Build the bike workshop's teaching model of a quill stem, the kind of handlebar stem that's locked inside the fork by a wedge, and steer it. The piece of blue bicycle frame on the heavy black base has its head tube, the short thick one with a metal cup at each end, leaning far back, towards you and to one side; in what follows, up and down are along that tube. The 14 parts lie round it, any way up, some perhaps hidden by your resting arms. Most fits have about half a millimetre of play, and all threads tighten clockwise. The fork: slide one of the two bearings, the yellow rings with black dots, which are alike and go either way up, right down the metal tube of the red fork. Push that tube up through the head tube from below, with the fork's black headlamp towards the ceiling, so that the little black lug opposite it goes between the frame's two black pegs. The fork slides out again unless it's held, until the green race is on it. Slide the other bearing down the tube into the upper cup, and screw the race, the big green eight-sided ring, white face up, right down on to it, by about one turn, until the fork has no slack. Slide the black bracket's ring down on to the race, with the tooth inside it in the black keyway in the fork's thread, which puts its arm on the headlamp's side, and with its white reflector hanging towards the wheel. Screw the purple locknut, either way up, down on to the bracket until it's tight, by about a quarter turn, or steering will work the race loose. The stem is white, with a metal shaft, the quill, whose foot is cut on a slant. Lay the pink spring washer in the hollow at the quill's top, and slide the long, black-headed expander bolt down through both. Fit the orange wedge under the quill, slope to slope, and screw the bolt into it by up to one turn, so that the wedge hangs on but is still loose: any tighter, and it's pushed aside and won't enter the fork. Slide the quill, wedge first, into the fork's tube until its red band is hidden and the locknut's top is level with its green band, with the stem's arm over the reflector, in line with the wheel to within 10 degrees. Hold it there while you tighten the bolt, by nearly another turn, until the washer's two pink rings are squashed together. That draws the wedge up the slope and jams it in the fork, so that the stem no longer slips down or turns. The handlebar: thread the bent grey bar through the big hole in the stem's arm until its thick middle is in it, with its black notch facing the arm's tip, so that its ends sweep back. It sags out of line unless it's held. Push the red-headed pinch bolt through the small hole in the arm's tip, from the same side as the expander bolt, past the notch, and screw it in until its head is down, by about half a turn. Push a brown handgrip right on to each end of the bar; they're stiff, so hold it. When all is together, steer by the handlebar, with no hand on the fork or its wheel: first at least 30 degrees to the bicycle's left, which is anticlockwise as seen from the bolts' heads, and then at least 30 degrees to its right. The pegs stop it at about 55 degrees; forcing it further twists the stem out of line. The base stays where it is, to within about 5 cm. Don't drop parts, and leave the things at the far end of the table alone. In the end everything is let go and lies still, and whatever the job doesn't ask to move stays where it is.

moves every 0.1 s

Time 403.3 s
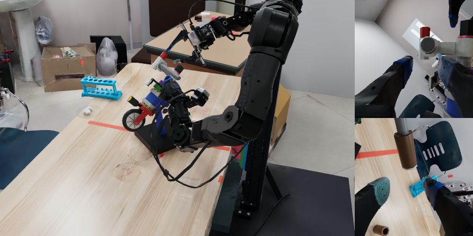C533 R492628545413541473451430551039e586598580 L491625499479456587542577548029e536615426

R504533519484524495500 L499503499
R503534521485524495500 L501503500
R503533521485524495500 L501503500
R504533522486525495500 L501503500
R504532522485525495500
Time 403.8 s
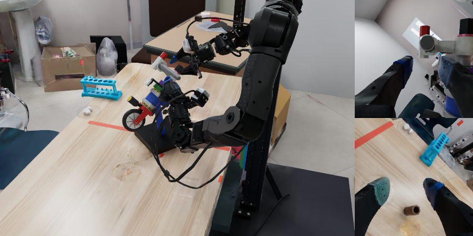C533 R492642556410543500476451584039e588607574 L491626499479457588542577548029e537615426

R504533522485525495500e502523478
R503533523486525495500e500524476
R504533521485526495500
R504533522485526495500
R504533521485525496500 Le505503502
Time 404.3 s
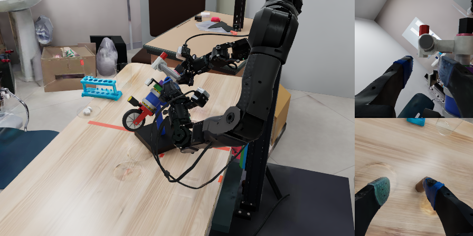C533 R493656566418553523510474596039e587616564 L491626499478457588542577548029e537615426

R504533522485525495500 Le505504502
R503531522485525496500
R503527520487522496500
R503524517489519496500
R502517513493514497500
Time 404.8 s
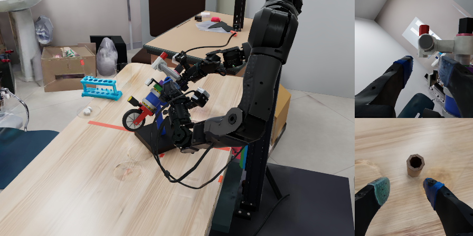C533 R494671577436566538548496588039e580622555 L491626499478457588542577548029e538616427

R502512509495510498500e491506487
R502507505497505499500e496504490
R501503501
R501502501
hold
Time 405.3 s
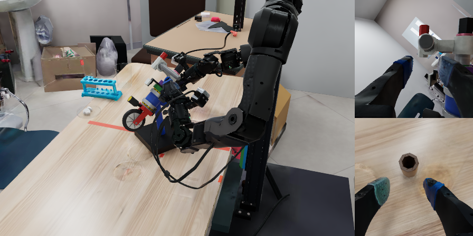C533 R495674579439568540554499584039e578624553 L491626499478457588542577548029e538616427

hold
hold
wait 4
R501500502500493500500
R502500504500485500500
R504499507501490500500
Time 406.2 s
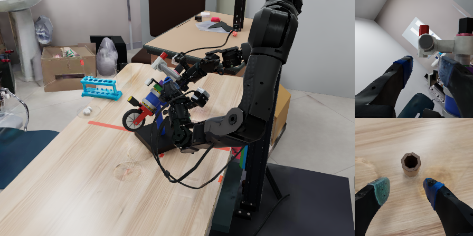C533 R494674579435569533545500590039e579623555 L491626499478457588542577548029e538616427

R505500506501489499500
R503500504500484500500
R504500507501490500500
R503501504
hold
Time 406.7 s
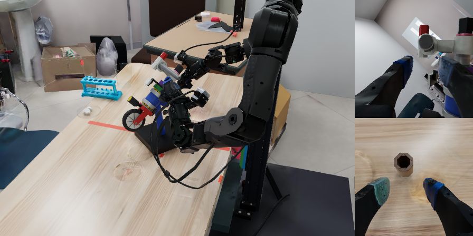C533 R496674582431568523530498595039e581620560 L491626499478457588542577548029e538616427

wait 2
R495507499
R491512500
R488512500499499499500
R492506501
R494504502
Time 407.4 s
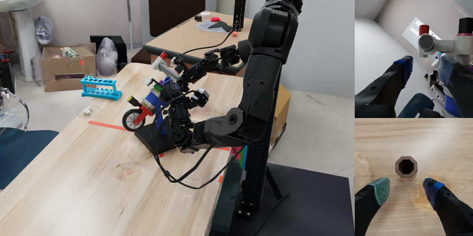C533 R493678582431569522529499596039e576621558 L491626499478457588542577548029e538616427

R494505501
R493505501
R493505502
R494505502
R495504502
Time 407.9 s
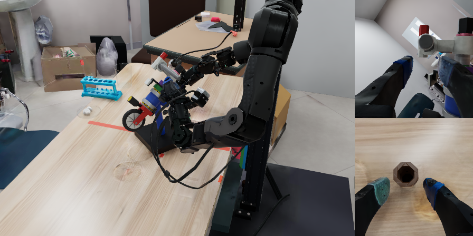C533 R490681582431569522530500596039e572621557 L491626499478457588542577548029e538616427

R495503501
R496501501501500501461
R497500500501500501461
R499500500500500500475
R499500500500499500476
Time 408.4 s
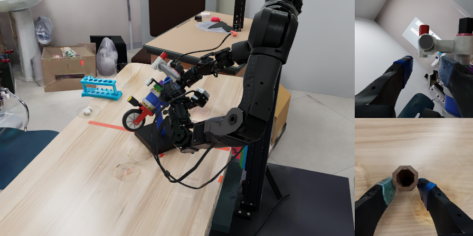C533 R489682583431569522530499595025e571621557 L491626499478457588542577548029e538616427

R499499500500499500476
R500500500500500499477
hold
hold
hold
hold
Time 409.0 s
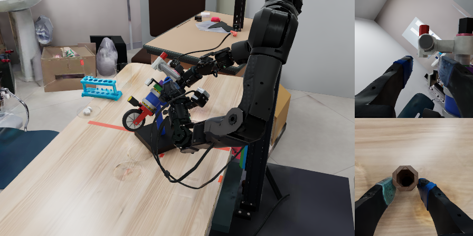C533 R489682582431569521529499596025e571621557 L491626499478457588542577548029e539615426

R497486495500498501490 L501502485498495499511
R495472490499495501490 L503505469496491498511
R487468477498490504490 L503498459497489495507
R482472468497486505490 L502488459499488493500
R480479454495480504490 L488475472504490491500
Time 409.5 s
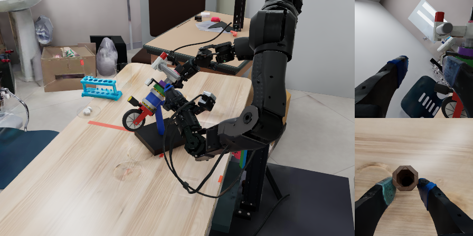C533 R485672574427568511517502599025e573620559 L492625485464461585541575552040e544609417

R479481446494476503490 L473468483508492488500e507489490
R478471457490480501490 L459474482503492490500e499490493
R479463469487484499490 L454486475495492493500
R478449497483495499490 L457491493496501488500
R479442519480505497490 L461488512501509484500
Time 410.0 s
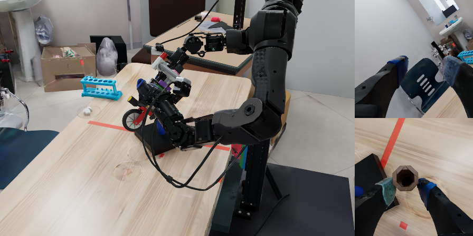C533 R475655556431567472488529595025e565617561 L473616477449471581554563556040e541603413

R479439519477507501490 L472483529503515483500
R482442505473504506490 L478481536503518482500
R484448483475497510490 L487480534503517486500
R482450468478493514490 L490481528502514490500
R481452455481490515490e481504479 L495489516501508494500
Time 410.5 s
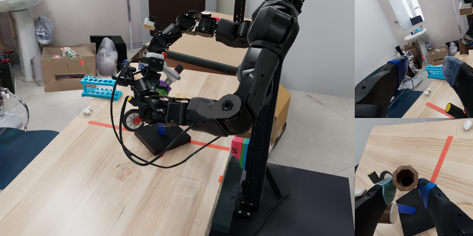C533 R466628551426540446479563575025e557614561 L465609493466479592581543540040e530605420

R483455453485489515490e479504475 L497494505
R486459449488488513490
R488461447490488511490
R492466443493487509490
R496470439496486507490
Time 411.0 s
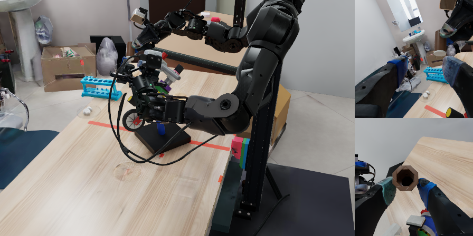C533 R460611527433516428455568557025e548614551 L465609493467479592582543539040e529605420

R500477445499488504490
R502482452500490502490
R502488466501493501490
R502492476501495500490
R500495488
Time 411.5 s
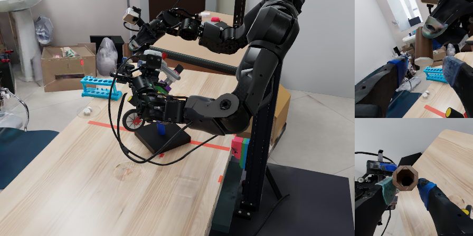C533 R461604505445514418444567549025e542612544 L465609493467479592582542539040e529605420

R500498497
hold
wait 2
L497499507
L495498513499499500500
L495497515
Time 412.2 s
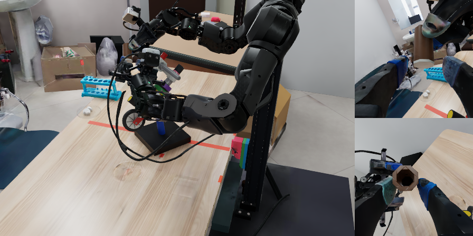C533 R461604505445514417444567549025e542612544 L463609496466481592582542539040e528606422

L497498510
L498498508
L497499507
L498498508
L498498507
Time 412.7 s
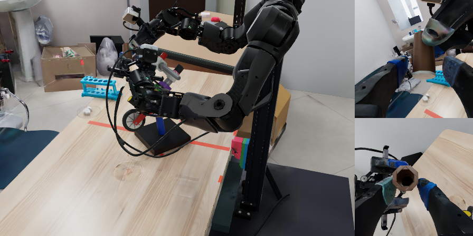C533 R461603505445514417444567549025e542612544 L462608499466480592582542539040e526607424

L498499506
L498499505
L498499506
L499499504500500500460
L500500502500500500460
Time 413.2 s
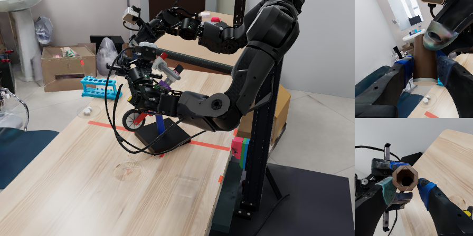C533 R461604505445514417444567549025e542612544 L461607502466480592582542540026e525608426

L501500501500500500473
L501500501500500500476
L500500501500500500476
L500500501500500500476
L500500501
L501500501
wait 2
R500500500500500500516
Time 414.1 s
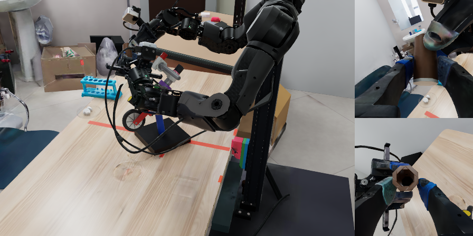C533 R461604505445515417444567549025e542612544 L461607502466480592582542540025e525608426

R500500500500500500516
R504498506500500500513
R507498511
R506498513
R504500508
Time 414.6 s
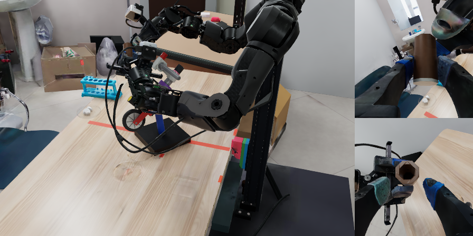C533 R463603507446514417444567549039e543613546 L461607502466480592582541539025e525608426

R503500506
R504500507
R504500508
R504499508
R504500507
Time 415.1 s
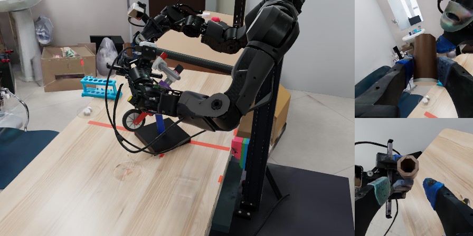C533 R465602510446514417443567549039e545613547 L461607502466480592582541539025e525608426

R504500507
R502500504
R501500503
hold
hold
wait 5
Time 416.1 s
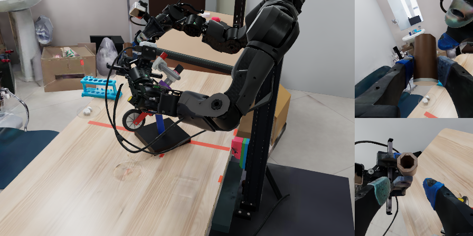C533 R465602512445514417444567549039e545614548 L461607502466480592582541539025e525608426

R506498504504499505492
R512496509507499510492
R519493514512498516495
R523492517515498520500
R523494518516498522500
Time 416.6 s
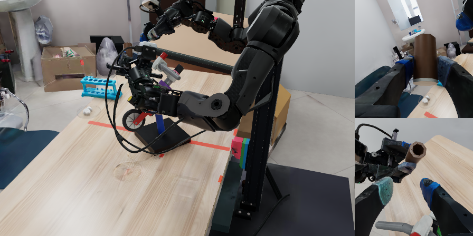C533 R474599518445516418429542556032e552615554 L461607502466480592582541539025e525608426

R522497517516498521500
R519502517516498520500
R517504517516498521500
R514509516516498520500
R515515514518497519500
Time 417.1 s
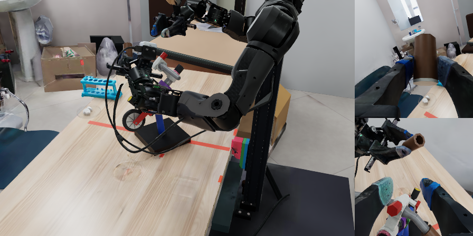C533 R483599526440515422421497561032e565611569 L461607502466480592582541539025e525608426

R515520514519497519500
R514520513517496519500
R510522511516496518500
R507524512515497518500
R503530513515498518500
